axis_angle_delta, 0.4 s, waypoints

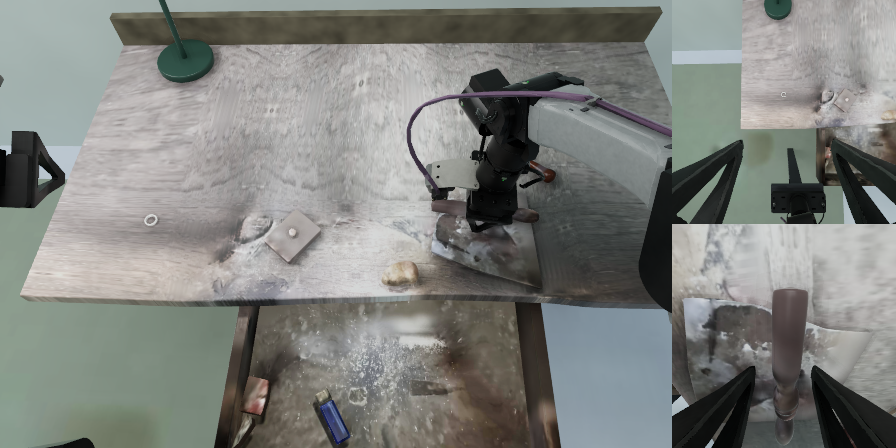R 428 -150 19, -1 7 -100, 100 -10 -1, 55. L 281 394 305, 49 0 -87, 0 -100 0, 90. Camera 19 29 672, 50 7 -86, 5 -100 -5

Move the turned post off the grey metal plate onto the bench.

right position: 0.2 -0.1 -0.3; rotation: 0.46 -0.24 -0.85 1.1; gripper: 4.4
left position: 0.0 0.0 0.0
